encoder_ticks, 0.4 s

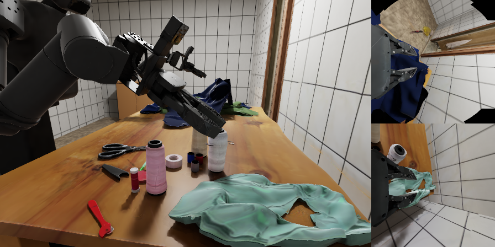R joints -24 -29 -5 -113 -74 68 -57, 596 -351 178, 81 -19 -56, -24 -97 -1, 46. L joints -28 45 26 -89 37 67 9, 557 705 238, 77 45 -46, 51 -86 0, 44. Camera 568 -727 296, -9 96 -28, 100 10 1
1780,1717,1988,760,1202,2824,1405,46,1730,2560,2347,1036,2469,2806,2151,44

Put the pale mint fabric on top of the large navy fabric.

1700,1735,2030,901,1259,2798,1412,45,1730,2560,2347,1036,2469,2806,2151,45
